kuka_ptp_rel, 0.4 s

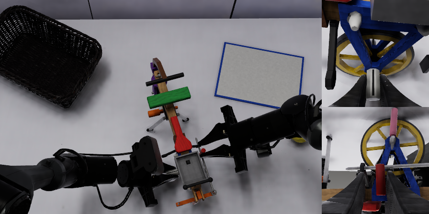R joints 12 110 -58 63 66 48, 292 -82 107, -12 77 -62, -99 -17 -1, 22. L joints -28 111 -37 68 -45 -28, 251 -6 49, 15 -81 -57, -96 -25 10, 13. Camera 28 14 931, 40 0 -92, 1 -100 0

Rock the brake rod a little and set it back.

R: PTP_REL {A1 -0.23, A2 0.23, A3 -0.19, A4 -0.11, A5 0.13, A6 -0.15}
R: GRIP(22.4)
L: PTP_REL {A1 0.08, A2 -0.10, A3 0.03, A4 -0.35, A5 0.27, A6 0.10}
L: GRIP(0.0)
